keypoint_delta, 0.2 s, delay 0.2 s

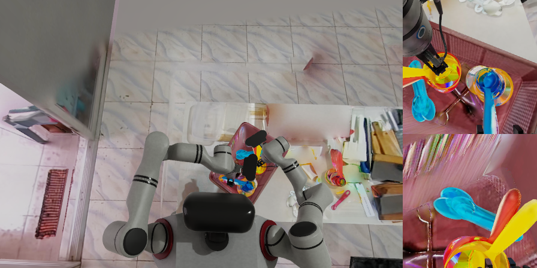R 286 1209 250, 6 100 4, 84 -7 54, 23. L 133 1114 161, 21 98 -6, -22 -1 -98, 44. Camera 1249, 0 95 31, 100 0 0

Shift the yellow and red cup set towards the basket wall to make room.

R506505497487501493511499505 L401471531500500485479504523
